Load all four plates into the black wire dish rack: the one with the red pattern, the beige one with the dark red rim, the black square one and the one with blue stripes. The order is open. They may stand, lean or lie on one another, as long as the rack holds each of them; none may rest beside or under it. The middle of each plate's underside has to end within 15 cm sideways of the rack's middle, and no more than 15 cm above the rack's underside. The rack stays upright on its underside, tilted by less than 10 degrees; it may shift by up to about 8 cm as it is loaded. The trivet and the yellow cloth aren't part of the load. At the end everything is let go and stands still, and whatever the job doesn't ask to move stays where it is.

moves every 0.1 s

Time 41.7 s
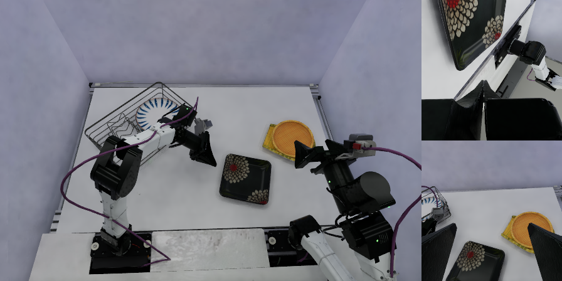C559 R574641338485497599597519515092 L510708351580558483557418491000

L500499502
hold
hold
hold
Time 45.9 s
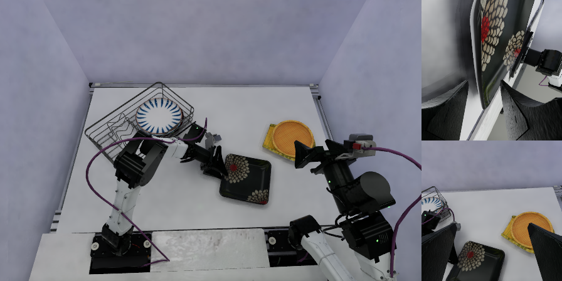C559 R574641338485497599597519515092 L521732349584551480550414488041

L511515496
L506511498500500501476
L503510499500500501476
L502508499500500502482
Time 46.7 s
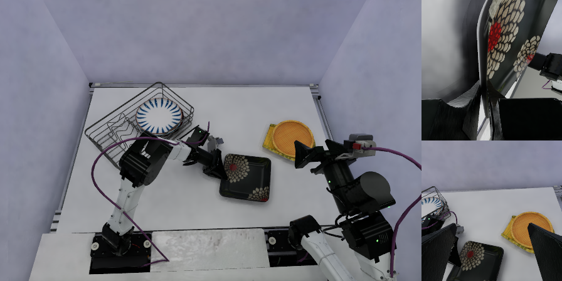C559 R574641338485497599597519515092 L523736348583552480551415489007

L500497500500501499493
L500497500500501499493
L500497500500501499493
L500488500
L500479500501501500493
L500471500
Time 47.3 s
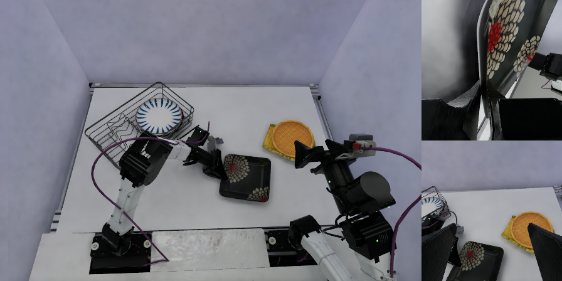C559 R574641338485497599597519515092 L522736348582553479552415489007

L500463501502501500493
L501463501
L504465503503501497493
L507466505504501494493
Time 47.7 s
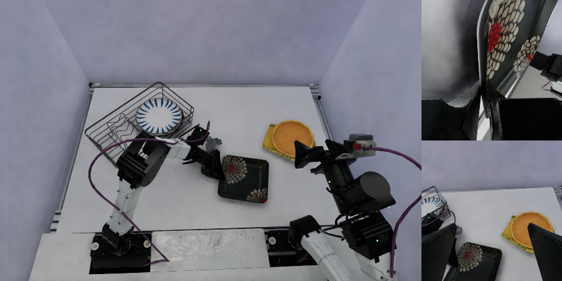C559 R574641338485497599597519515092 L520735347579557478557418492007

L508467506505502493493
L508467506505502493493
L509467506505502493493
L509468506505501492493
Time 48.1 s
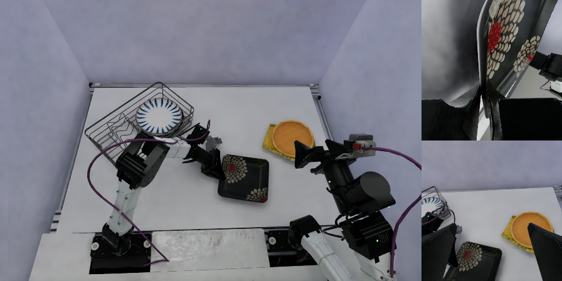C559 R574641338485497599597519515092 L520732347579558479557418492007

L508473506505501492493
L506482503503501494493
L505492501501502496493
L503499498499501497493
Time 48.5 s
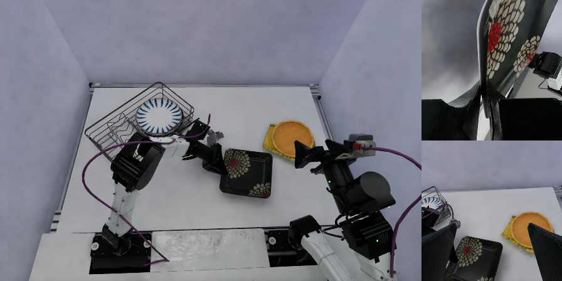C559 R574641338485497599597519515092 L522726349581555482554417487007

L502502497498501498493
L501503497
L499505497
L499506497
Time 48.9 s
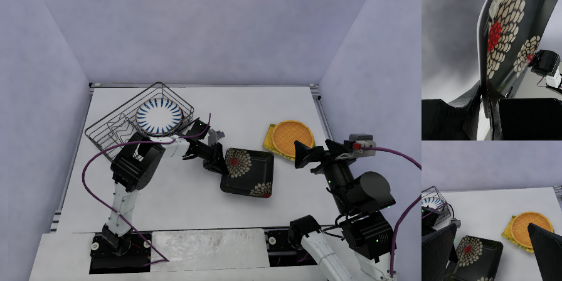C559 R574641338485497599597519515092 L523725349583553481551415486007

L498507497
L498507498
L498507498
L498507498
L491502497496499505493
L484497496495497508493
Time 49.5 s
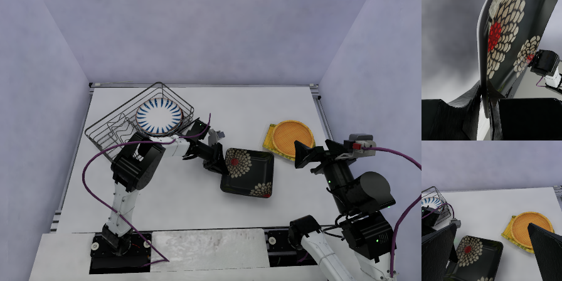C559 R574641338485497599597519515092 L523725349582553480552415487007

L475482498494495511493
L467467503495493513493
L461447512500490512493
L457431523505488511493
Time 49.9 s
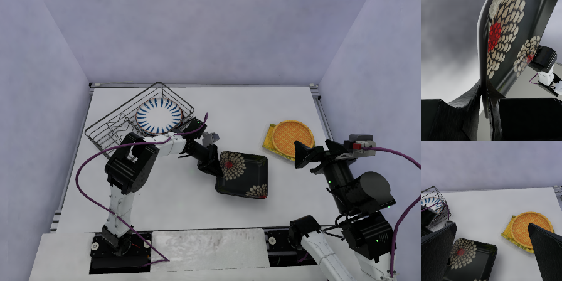C559 R574641338485497599597519515092 L516719346578559478560420498007

L452428534509484509493
L447434538509482508493
L438454538507479508493
L432470538505477508493
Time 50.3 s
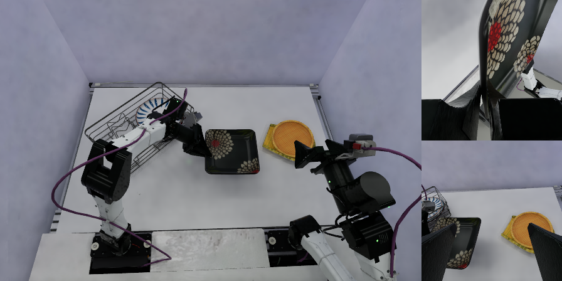C559 R574641338485497599597519515092 L503700358579561495561421503007

L427485537504476507493
L426491536504475507493
L425496532503475507493
L425499530502475507493
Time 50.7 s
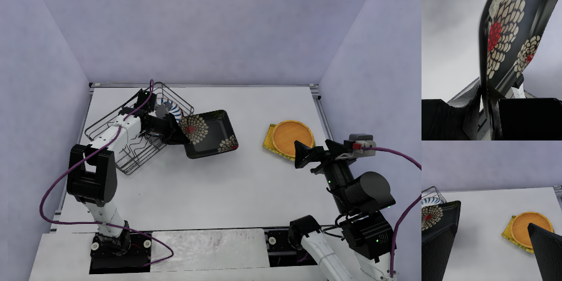C559 R574641338485497599597519515092 L482698370577562516560422517007

L426499530501475506493
L425498530500474506493
L425497531501474506493
L425497531501473506493
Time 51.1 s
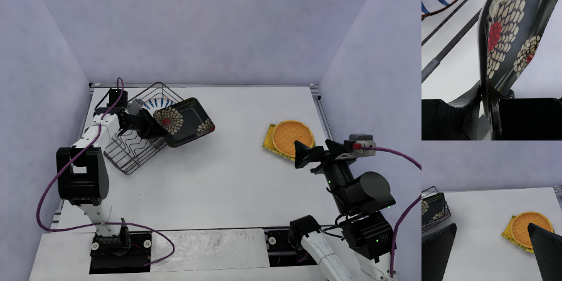C559 R574641338485497599597519515092 L461698379570563533554422532007

L425497534501473506493
L424496538502472507493
L428503543502473508493
L433510549503474509493
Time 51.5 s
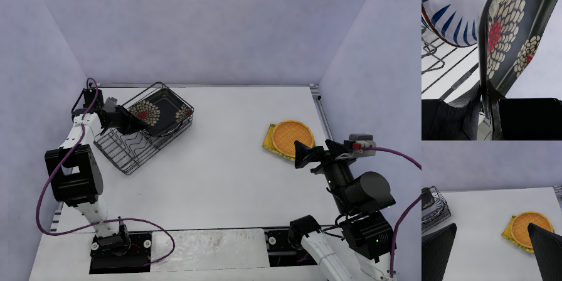C559 R574641338485497599597519515092 L442698388559564549546423545007

L457523544502482508493
L479531536501489508493
L493528527501494507493
L499522522502496507493
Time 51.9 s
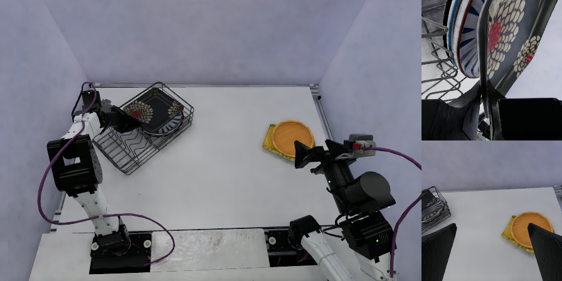C559 R574641338485497599597519515092 L436708396554566552543425551007

L500516517502497507493
L497513514502497506493
L494513510501496506493
L492514508500496506493
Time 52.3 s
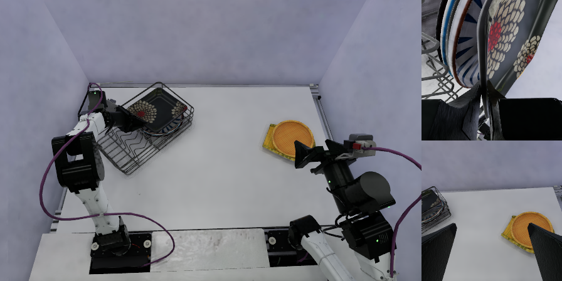C559 R574641338485497599597519515092 L439710398554566552543425550007

L492511507500496506493
L492509506500496506493
L492508505500496506493
L491507505500496506493
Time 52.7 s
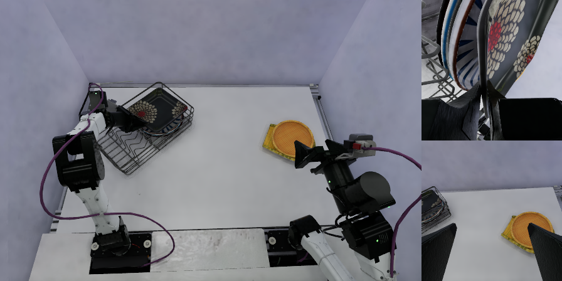C559 R574641338485497599597519515092 L439711399554566552543425550007

L491507504500496506493
L491508504500496506493
L491507504500496506493
L493505503500497505493
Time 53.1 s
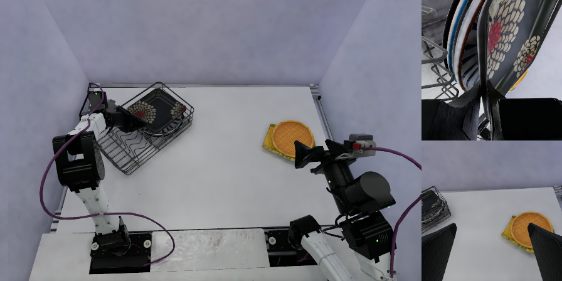C559 R574641338485497599597519515092 L438713399551568553545427551007

L495503502500498503493
L498501501
hold
hold
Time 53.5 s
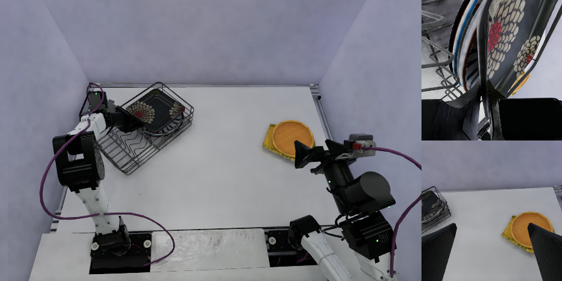C559 R574641338485497599597519515092 L437713400548569554546428552007

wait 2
L502496501500501500522
L502493501500501500522
L502493501500501500520
L501495500
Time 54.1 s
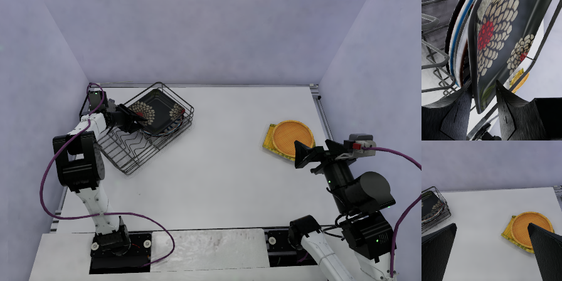C559 R574641338485497599597519515092 L437713400549568555545427551028

L496490494497500501500
L492484489495500503500
L487474483493500504500
L481466477492500506500
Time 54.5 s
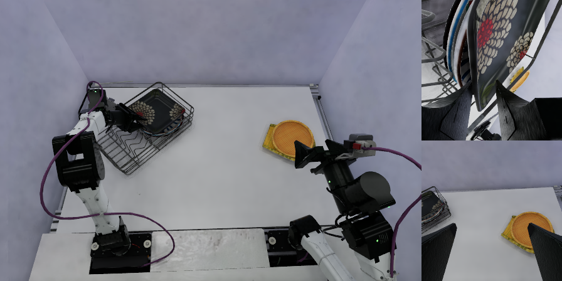C559 R574641338485497599597519515092 L437710400549570552547428552028

L480454473493500506540
L477445471494499505540
L478442471495499504540
L481446468493499503525
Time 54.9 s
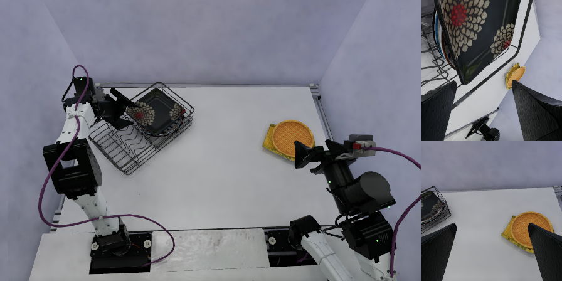C559 R574641338485497599597519515092 L431693397546570555549428550077

L485461467491500502520
L489472468489500501508
L493487471489500500500
L495496475490500500500
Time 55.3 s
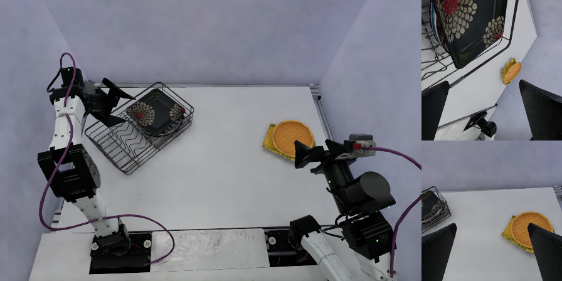C559 R574641338485497599597519515092 L429683394546571554549430551091

L496501479491500500500
L495501482493500501500
L495500484494499501500
L494499485494499501500
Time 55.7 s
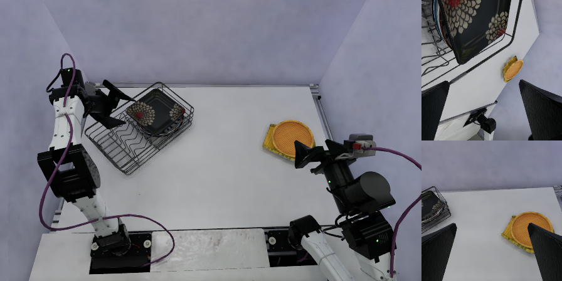C559 R574641338485497599597519515092 L429683392546572551549431553091

L495499487495499501500
L497499489496499501500
L499500492497500501500
L500501495
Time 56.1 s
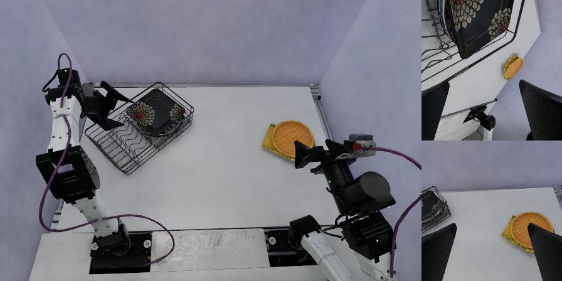C559 R574641338485497599597519515092 L428682389546573550549432554091

L499503498
L499503500
L499503501
L499502502
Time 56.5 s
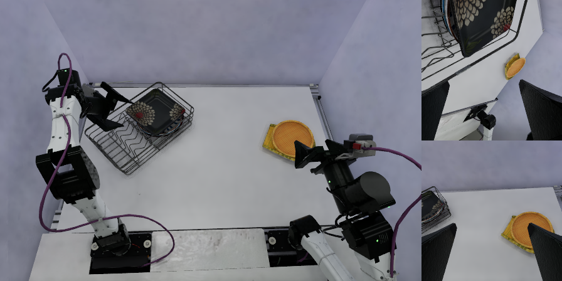C559 R574641338485497599597519515092 L428682389546574549550433555091

L499502502
L500502502
L500501502
L500501502
L500501502
hold
hold
hold
hold
L500502501
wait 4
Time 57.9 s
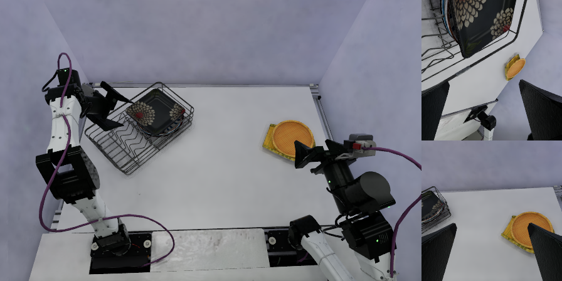C559 R574641338485497599597519515092 L428682389545574549550433555091

hold
L500502500
L500502500
L501502500
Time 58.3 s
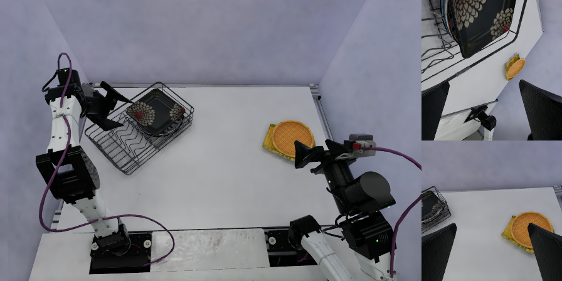C559 R574641338485497599597519515092 L428682389545574549550433555091

hold
hold
hold
hold
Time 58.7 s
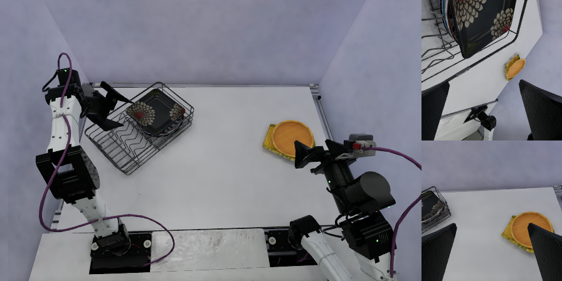C559 R574641338485497599597519515092 L428682389545574549550433555091

done
